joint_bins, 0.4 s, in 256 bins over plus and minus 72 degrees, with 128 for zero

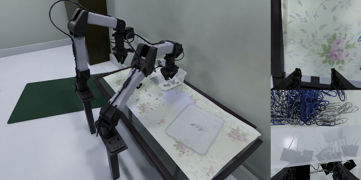R joints 19 147 137 -67 -3 -73, 514 -16 52, 19 12 -98, 98 2 19, 40. L joints 7 94 76 -71 0 -1, 289 233 126, 0 -1 -100, 12 -99 1, 35. Camera -153 -679 631, 42 69 -59, 85 -52 0

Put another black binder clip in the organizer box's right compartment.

128 127 131 126 128 128 142 120 116 110 153 126 117 122
